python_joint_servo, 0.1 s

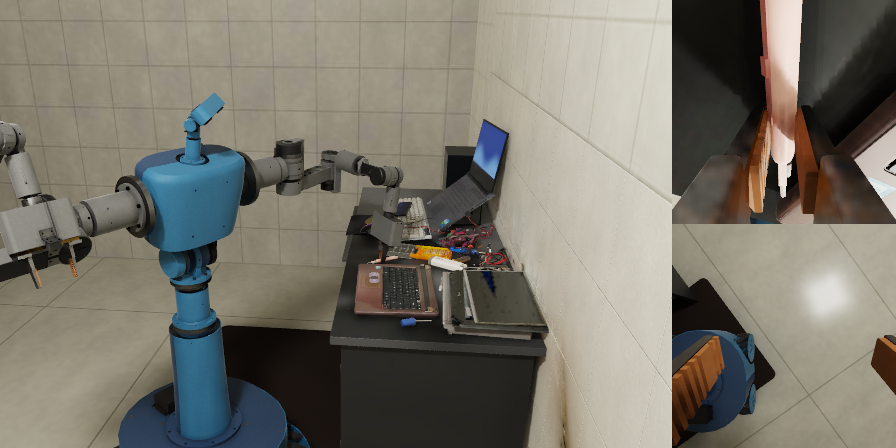R joints -102 0 112 -71 131 29, 263 -492 321, 38 -1 -93, -2 -100 0, 68. L joints -9 -7 -107 -98 90 -78, 303 570 28, -6 -14 -99, 92 -38 0, 10. Base. Head 35 52. Camera 1411 -944 834, -62 71 -34, 75 66 0
right.servo_j([-1.786, 0.009, 1.947, -1.247, 2.283, 0.498])
right.gripper.move(0.068)
left.servo_j([-0.156, -0.120, -1.869, -1.708, 1.562, -1.355])
left.gripper.move(0.010)
base.move(0.000, 0.000, 0.000)
head.move(0.619, 0.900)

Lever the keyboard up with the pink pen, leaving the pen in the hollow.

left.servo_j([-0.197, -0.124, -1.872, -1.716, 1.603, -1.360])
left.gripper.move(0.000)
base.move(0.000, 0.000, -0.001)
